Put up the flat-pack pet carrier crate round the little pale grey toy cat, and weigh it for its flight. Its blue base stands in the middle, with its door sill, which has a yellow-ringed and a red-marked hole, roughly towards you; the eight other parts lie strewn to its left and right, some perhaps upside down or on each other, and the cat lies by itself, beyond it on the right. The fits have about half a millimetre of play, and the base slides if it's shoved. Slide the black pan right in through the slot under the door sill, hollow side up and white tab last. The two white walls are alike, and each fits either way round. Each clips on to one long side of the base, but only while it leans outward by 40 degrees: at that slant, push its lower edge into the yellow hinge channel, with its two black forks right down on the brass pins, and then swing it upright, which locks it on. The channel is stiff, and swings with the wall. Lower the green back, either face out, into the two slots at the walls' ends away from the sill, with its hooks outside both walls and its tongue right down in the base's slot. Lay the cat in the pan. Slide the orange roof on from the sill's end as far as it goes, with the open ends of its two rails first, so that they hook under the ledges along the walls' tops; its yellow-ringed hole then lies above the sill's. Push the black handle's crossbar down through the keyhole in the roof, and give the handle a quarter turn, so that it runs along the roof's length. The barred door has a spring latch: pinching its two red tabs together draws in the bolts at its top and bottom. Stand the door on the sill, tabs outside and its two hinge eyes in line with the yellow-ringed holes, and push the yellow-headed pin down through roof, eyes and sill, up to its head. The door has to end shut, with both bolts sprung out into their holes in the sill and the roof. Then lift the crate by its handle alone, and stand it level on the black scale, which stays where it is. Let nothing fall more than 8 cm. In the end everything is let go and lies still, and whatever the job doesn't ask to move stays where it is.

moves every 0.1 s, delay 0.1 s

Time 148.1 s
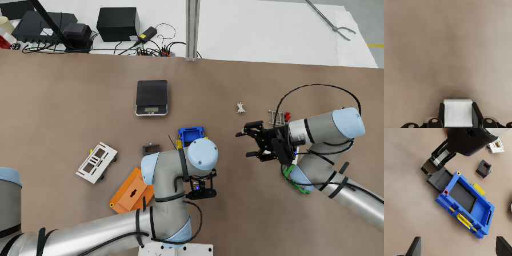C567 R550649294429571503449446567087 L514680266501599488401500488034

L499500505
L499500505
L500500505
L500500505
L500500505
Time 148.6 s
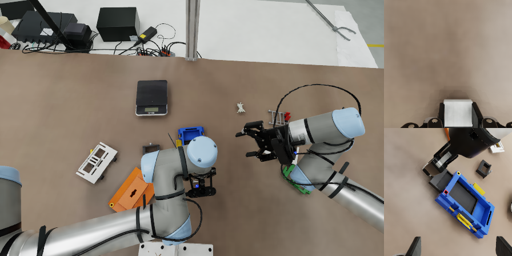C567 R550649294429571503449446567087 L514680268501599488401500488034

L499500505
L499500505
L499500505
L499500505
L500500504
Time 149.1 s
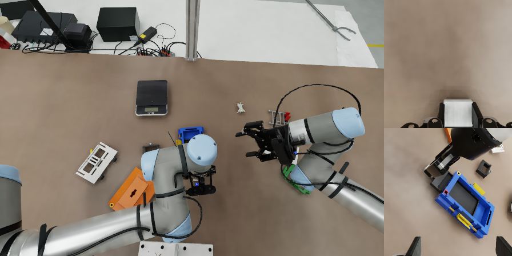C567 R550649294429571503449446567087 L514680269501599488401500488034

L500500503
hold
hold
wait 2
L500500501500500500514
L499500501500500500510
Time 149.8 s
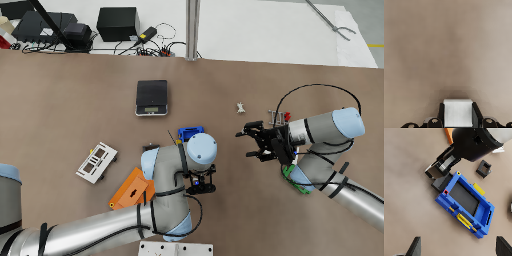C567 R550649294429571503449446567087 L514680270502599489401500488034

L499501502506500501510
L499502503512500502510
L500503504517500502508
L499505503520500503500
L498504504516500502500
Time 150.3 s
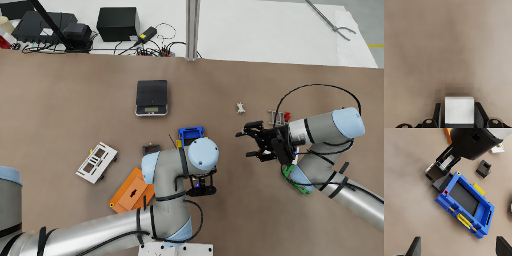C567 R550649294429571503449446567087 L514680271501600497401500488044

L498503505511500502500
L498502507507500501500
L497501509503500501500
L498501507
L498501508
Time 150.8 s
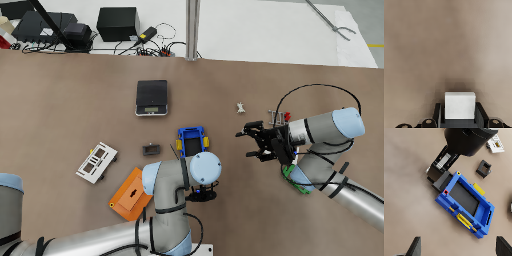C567 R550649294429571503449446567087 L514681273499600508401500488044

L498501509
L499500509
L499500509
L499500509
L499500508
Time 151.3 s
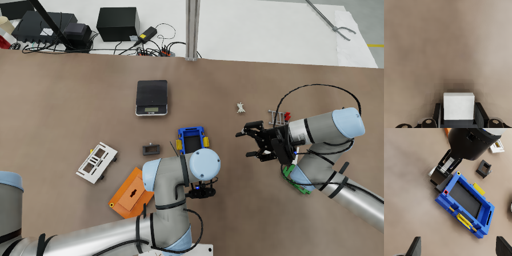C567 R550649294429571503449446567087 L513681276498600508401500488044

L499500507
L499499507
L499499506
L499499506
L499500505
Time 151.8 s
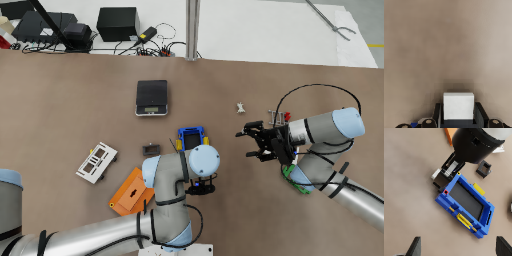C567 R550649294429571503449446567087 L513681278498600508401499488044

L499500504
L500500504
L500500503
L500500503
L500500503
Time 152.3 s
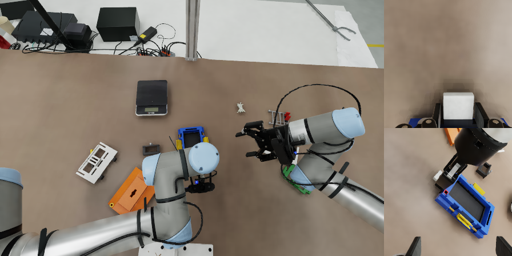C567 R550649294429571503449446567087 L513681280498600508401499488044

L500500504
L499500504
L499500504
L499500504
L499500504
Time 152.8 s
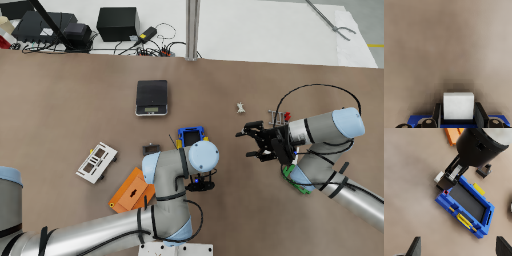C567 R550649294429571503449446567087 L512681281498600508401500488044

L500499504
L500499503
hold
hold
hold
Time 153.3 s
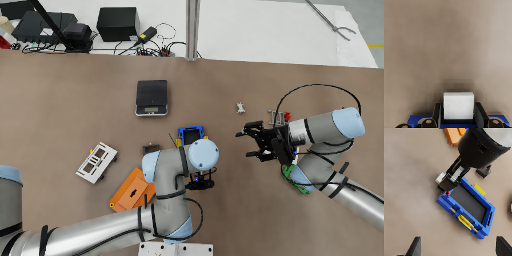C567 R550649294429571503449446567087 L512681282498600508401500488044

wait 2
L500498497
L500495494
L500490493
L501485492
L500482492
L499480492
L499479492
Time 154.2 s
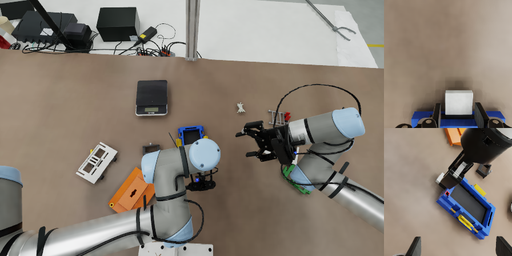C567 R550649294429571503449446567087 L513677281499600509401500488044

L499478492
L499484494
L499489495
L499495496
L499498497
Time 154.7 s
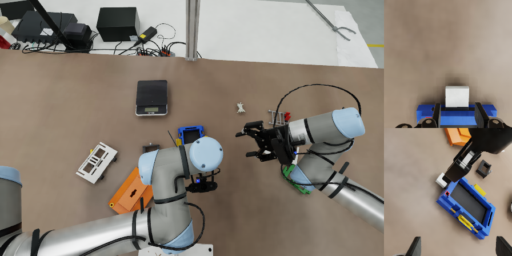C567 R550649294429571503449446567087 L513671280499600509401500488044

L499500497
L499501497
L499501497
L499502498
L499502498
hold
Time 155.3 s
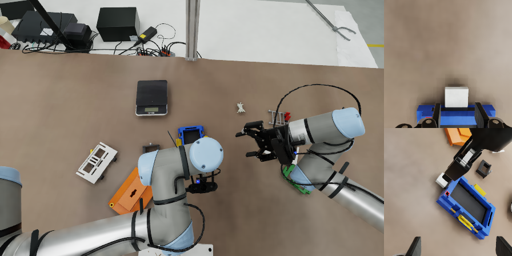C567 R550649294429571503449446567087 L513670279499600508401500488044

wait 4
R507503505498503498500
R522511518490511492500
R544519533481522486500
R564525545472531481500
R572525548469536480500
R565520541473533483500
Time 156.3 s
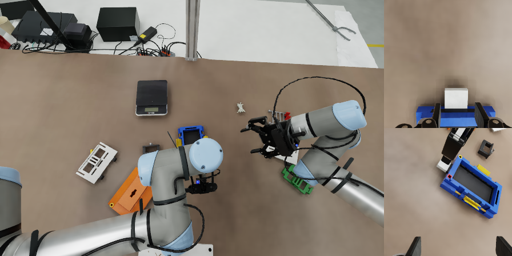C567 R559653301437578503455461580087 L513671279499600508401500488044

R547513529481524488500
R529507517488515493500
R516504509494508497500
R507502505497504498500
R503501503
